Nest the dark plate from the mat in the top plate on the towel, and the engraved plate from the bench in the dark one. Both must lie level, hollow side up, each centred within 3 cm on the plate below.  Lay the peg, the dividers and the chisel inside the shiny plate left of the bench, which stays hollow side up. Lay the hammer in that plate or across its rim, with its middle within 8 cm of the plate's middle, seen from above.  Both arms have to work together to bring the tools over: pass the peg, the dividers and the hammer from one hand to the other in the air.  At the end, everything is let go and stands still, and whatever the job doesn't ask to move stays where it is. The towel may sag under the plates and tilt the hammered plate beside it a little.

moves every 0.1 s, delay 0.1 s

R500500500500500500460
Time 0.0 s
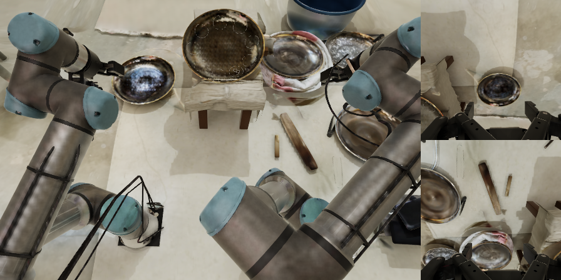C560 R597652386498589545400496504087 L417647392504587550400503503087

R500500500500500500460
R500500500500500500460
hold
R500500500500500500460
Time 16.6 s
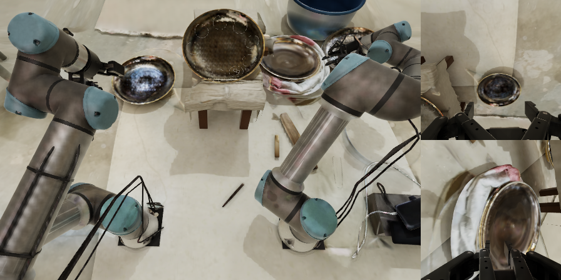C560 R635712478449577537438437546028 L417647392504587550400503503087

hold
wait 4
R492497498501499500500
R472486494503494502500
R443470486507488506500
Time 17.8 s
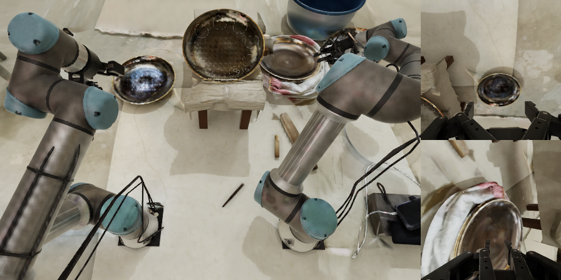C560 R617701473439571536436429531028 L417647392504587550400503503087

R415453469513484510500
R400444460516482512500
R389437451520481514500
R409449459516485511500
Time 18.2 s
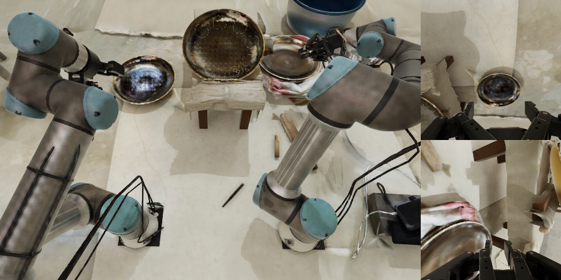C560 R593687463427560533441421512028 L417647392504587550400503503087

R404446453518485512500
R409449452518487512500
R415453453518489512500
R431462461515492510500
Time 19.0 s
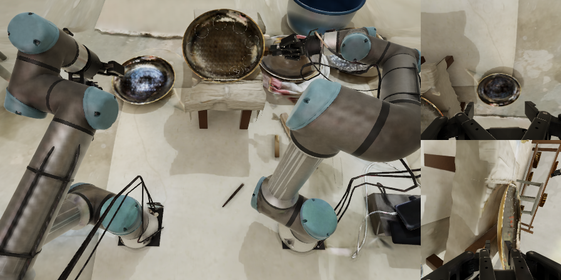C560 R557666443412538530456412481028 L417647392504587550400503503087

R496499498
R498500499
hold
hold
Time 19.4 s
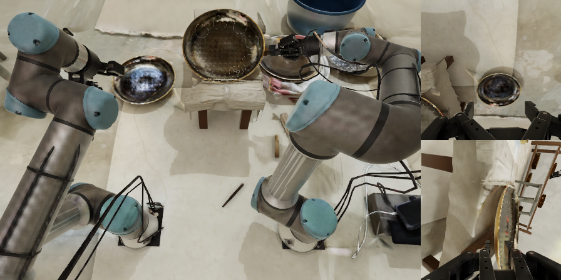C560 R556666443412537530456412480028 L417647392504587550400503503087

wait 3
R498501501
R495502502
R490503504
R486504506
R484505507
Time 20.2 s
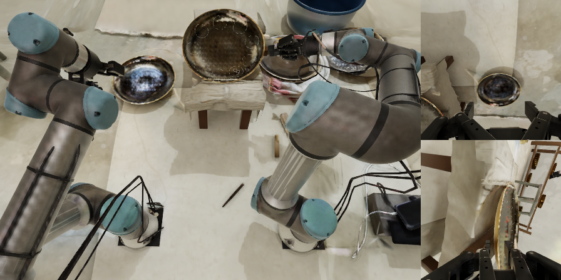C560 R555666443412537530456412480028 L417647392504587550400503503087

R482506508
R482508508
R481509508
R482509508
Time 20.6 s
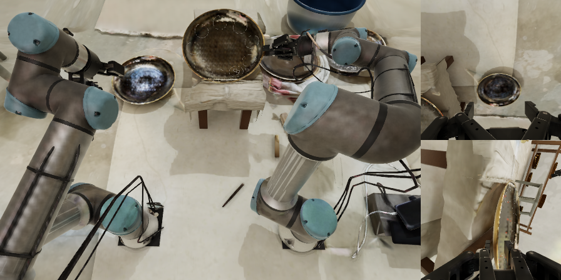C560 R550667444412537530456412480028 L417647392504587550400503503087

R482509508
R483508507
R484508507
R487507505
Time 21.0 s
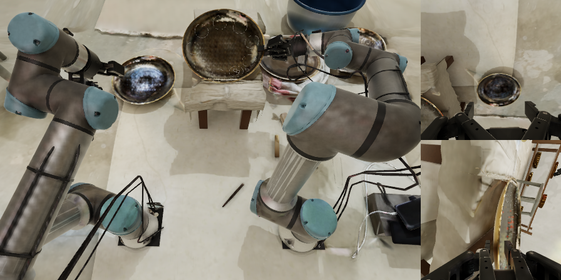C560 R545669446412537530456412480028 L417647392504587550400503503087

R489506505
R493504503
R496503502
R498502501500500500471
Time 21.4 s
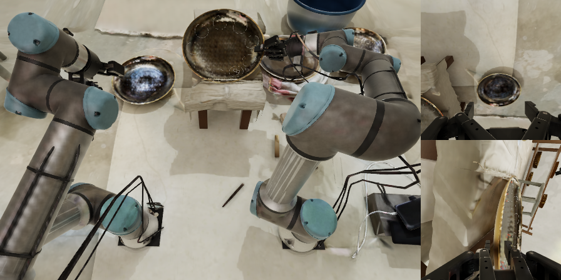C560 R543670447412537530456412480028 L417647392504587550400503503087

R499502501500500500471
R500501501500500500471
hold
R500501501500500500488
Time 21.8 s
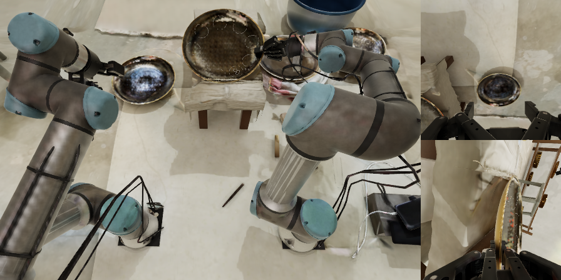C560 R543670447412537530456412480010 L417647392504587550400503503087

R500500500500500500490
R500497500500500500490
R500494500500500500490
R500489500
R500483500
R500479500
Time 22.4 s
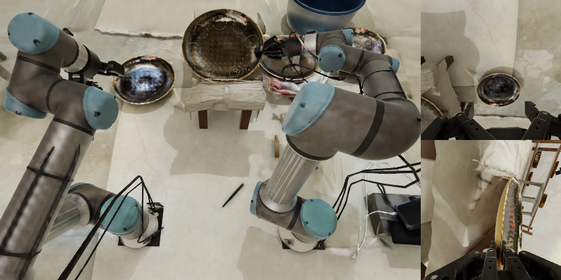C560 R543670447412537530456412480009 L417647392504587550400503503087

R500476500
R501476499501503500490
R503476499501506500490
R506477497501514501490
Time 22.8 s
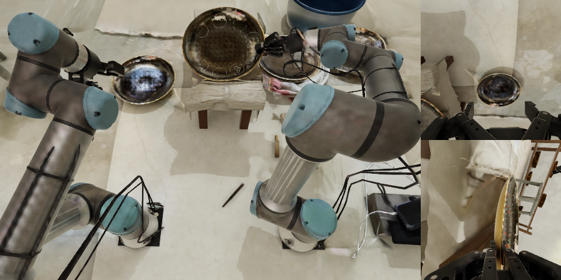C560 R543666447412537530456412480010 L417647392504587550400503503087

R509478496501520501490
R512479495501525502490
R513479494502529502490
R512481494502527502490
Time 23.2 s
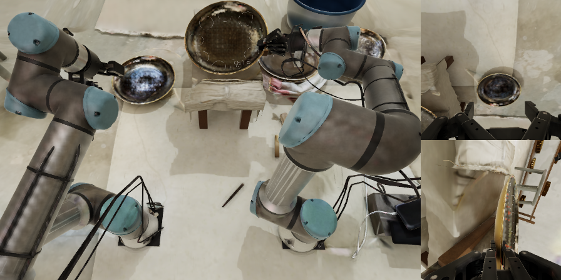C560 R545661447419537545454412488010 L417647392504587550400503503087

R511484493502524502490
R507487494501517502490
R505491496501511501490
R503494497501506501490
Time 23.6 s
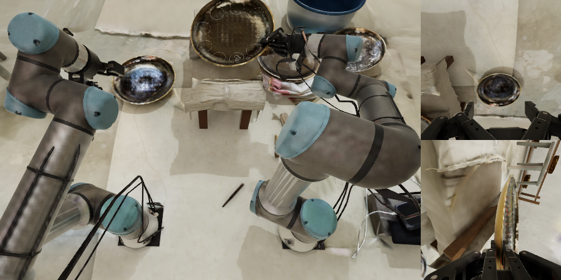C560 R547658446427535558454412495010 L417647392504587550400503503087

R501496498
R501497499
R500497499
R500497499
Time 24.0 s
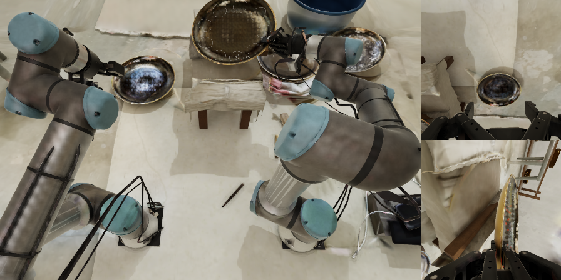C560 R548657446429535561454411497010 L417647392504587550400503503087

R500498500
hold
hold
hold
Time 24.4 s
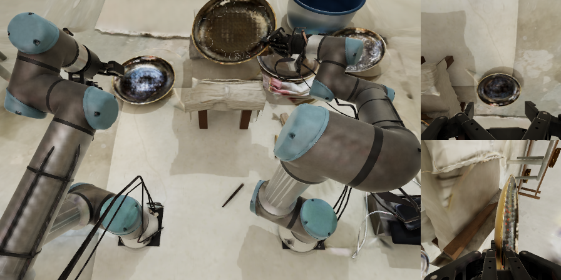C560 R548656446429534562454411497010 L417647392504587550400503503087

hold
R503500503
R512499512500502502490
R525499524500504504490
R542500539500507507490
R560501552500510510490
R577506562501512513490
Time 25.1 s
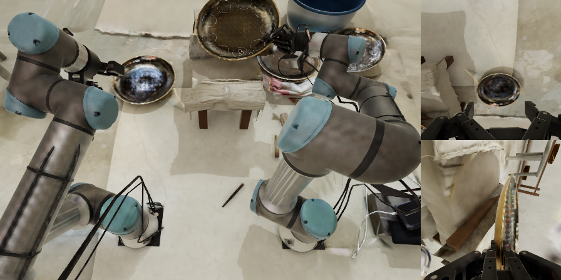C560 R553656451430532564456410498010 L417647392504587550400503503087

R592513567501514515490
R603522568501514517490
R611533564501514518490
R587529547501511515490
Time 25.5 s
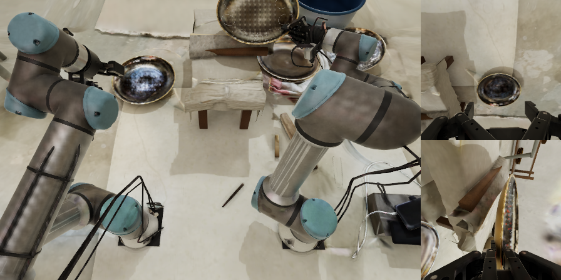C560 R576659470435523572469405502010 L417647392504587550400503503087

R589538540501510515490
R590547533501509515490
R595559527501509516490
R597569520501509516490
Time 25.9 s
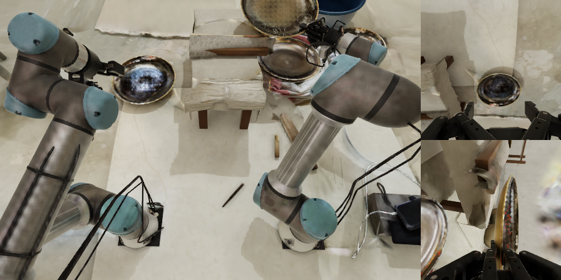C560 R595666479439515577480402504010 L417647392504587550400503503087

R592576512500508515490
R582577504500506514490
R569573498500505512490
R554564495500504510490
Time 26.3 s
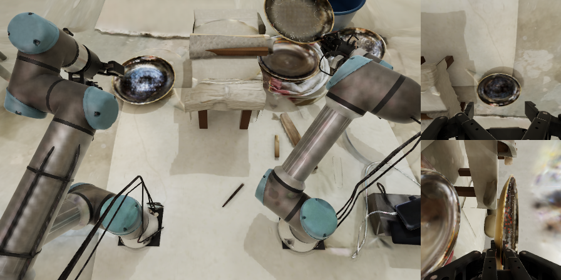C560 R617683484443508582493400504010 L417647392504587550400503503087

R538549494500503507490
R524533495500502504490
R513520497
R507512498
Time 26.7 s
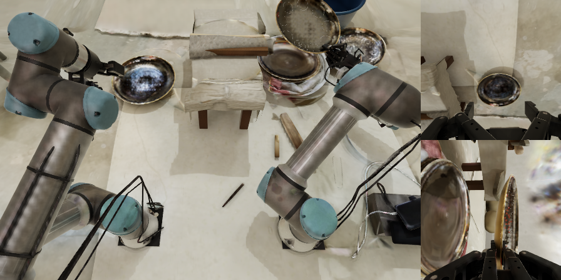C560 R628695483444504583499400504010 L417647392504587550400503503087

R503507499
R502504500
R501503500
hold
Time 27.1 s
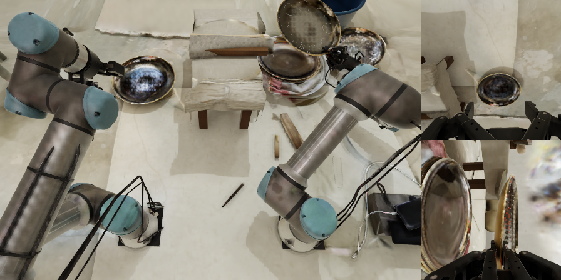C560 R629697483445504583500400504010 L417647392504587550400503503087

hold
hold
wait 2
R498502500498499499490
R497504499497499498490
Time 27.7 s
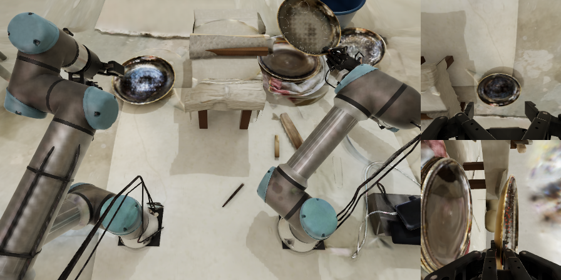C560 R630698483445504583500400505010 L417647392504587550400503503087

R494508497494498497490
R492510496493498495490
R491514495491497494490
R489516494490497493490
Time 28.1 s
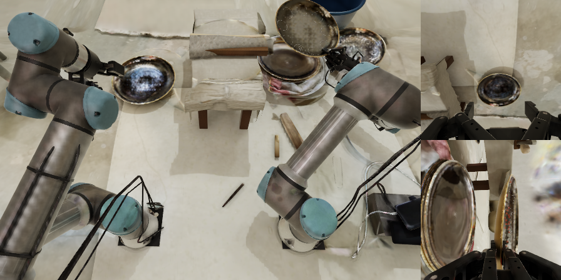C560 R629700483444509582498400509010 L417647392504587550400503503087

R489517494489497492490
R488518493489497492490
R488518493489497492490
R488518493489496492490
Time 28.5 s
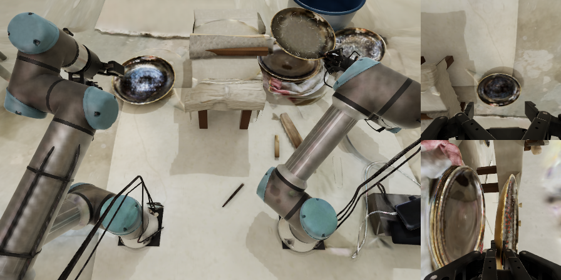C560 R627704481443519580491402517010 L417647392504587550400503503087

R488518493489496492490
R488517493489496492490
R488517493489496492490
R488517493490497492490
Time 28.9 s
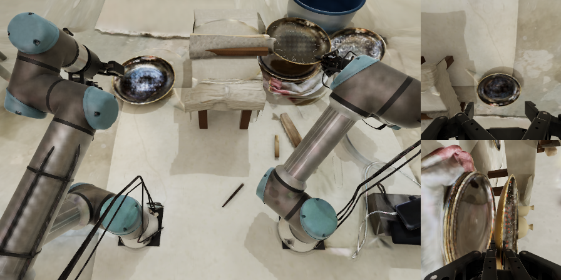C560 R624710480443532575483405527010 L417647392504587550400503503087

R489517494490497492490
R489517494490497492490
R492518495492498494490
R494518496494498496490
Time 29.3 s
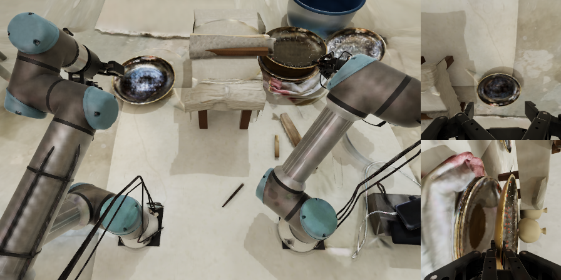C560 R622714478443541572477409534010 L417647392504587550400503503087

R496518498497499497490
R497517499
R498517499
R498517500
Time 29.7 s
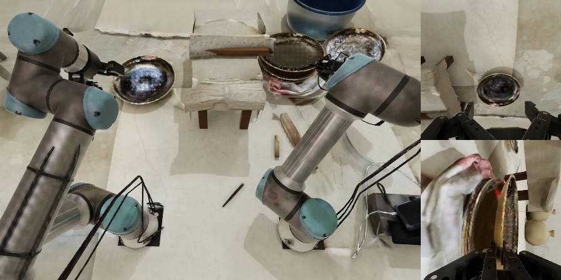C560 R621718478444545569474411537010 L417647392504587550400503503087

R499514500
R499512500
R499508500500500500517
R499505500500500500517
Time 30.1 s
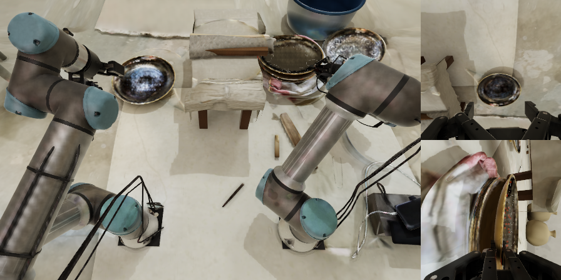C560 R621721478444545569473411537010 L417647392504587550400503503087

R499503500500500501517
R499502500500500501517
R499502500495500497507
R499502500491500494500
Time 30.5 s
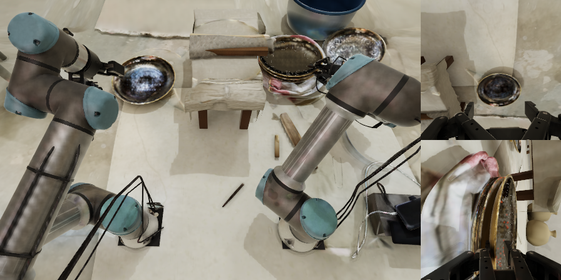C560 R621722478444545569473411537027 L417647392504587550400503503087

R499502501485500489500
R499501501480499484500
R499501501476499482500
R499500501474499480500
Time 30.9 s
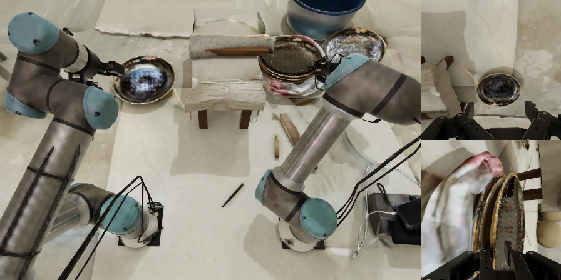C560 R620724478449559562465420548027 L417647392504587550400503503087

R502498497478500483500
R505496493483500487500
R508493489490500491500
R511492486494500495500
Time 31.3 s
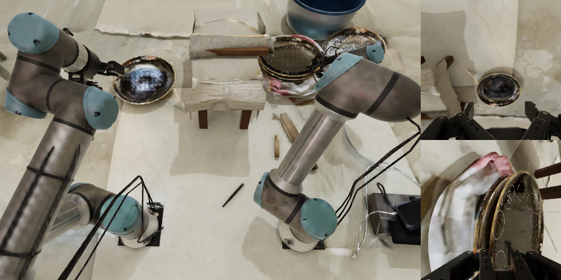C560 R621724477458575550455434561027 L417647392504587550400503503087

R512492485497500497500
R512491485
R510493487
R509491487
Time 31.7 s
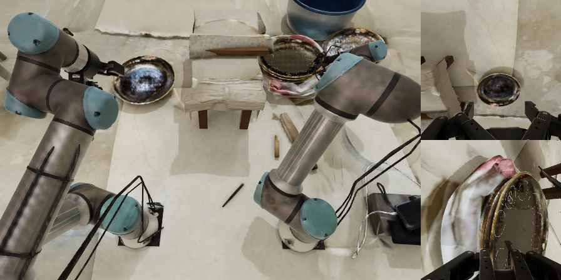C560 R623723475460578549454437562027 L417647392504587550400503503087

R509489488
R509485488
R509482489
R507480490501500500537
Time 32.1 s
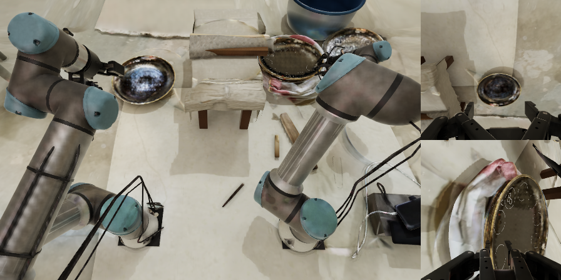C560 R625721471460578548454437562027 L417647392504587550400503503087

R506478492501500500537
R505480493500500500537
R504481495500500500536
R503485496500500499520
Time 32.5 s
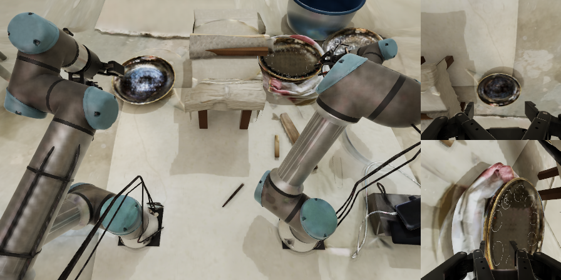C560 R627717470460577549454437562052 L417647392504587550400503503087

R503489498
R502492499
R502495499
R501496499
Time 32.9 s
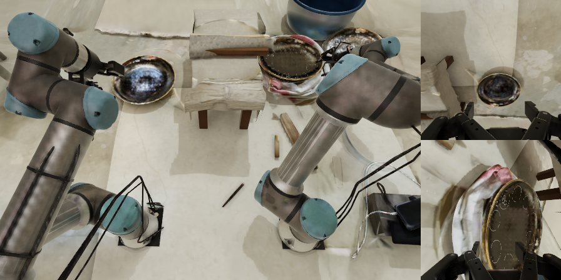C560 R627714469460578549454437562064 L417647392504587550400503503087

R501497499
R501497499
hold
hold
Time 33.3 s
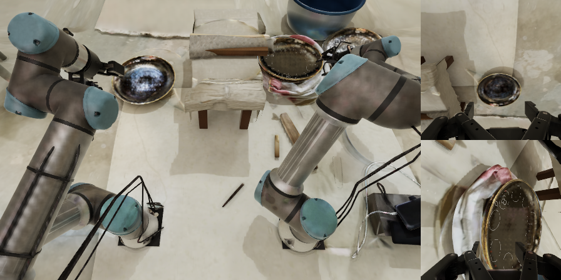C560 R627714469460578549453437562064 L417647392504587550400503503087

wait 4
L505503502
L518511506498502499500
L540524511496504497500
L566541514492507496500
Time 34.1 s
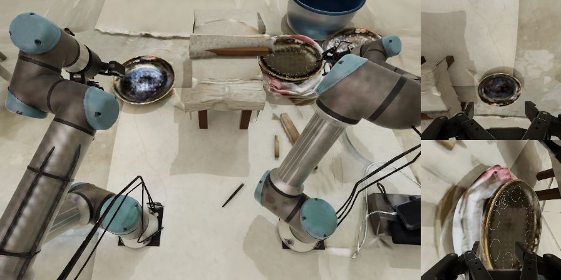C560 R627713469460578549453437562064 L418647392505587550400503503087

L594559514489509495500
L619575507486512495500
L598563502488509496500
L612573490487511497500
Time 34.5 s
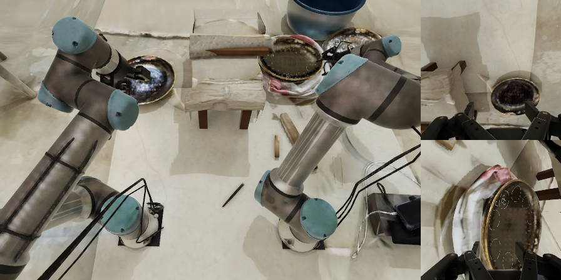C560 R627713469460578549453437562064 L442662397512591541401509511087

L624584473485512499500
L600569474488509500500
L612582455486511501500
L581561462489508501500
